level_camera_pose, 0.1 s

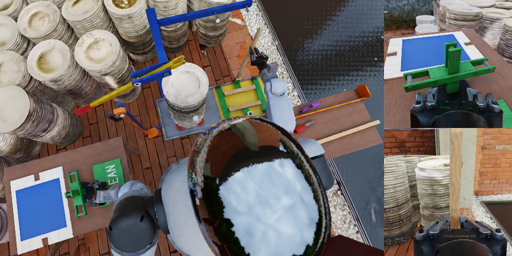R 326 1017 690, -24 27 93, 97 0 25, 18. L -447 948 -60, -82 58 -2, -2 0 100, 58. Camera 1474, 0 97 23, 100 0 0
R581754423476527593597500525018 L388737235418558498498500600058

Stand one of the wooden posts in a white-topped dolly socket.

R581756423476527593597500525000
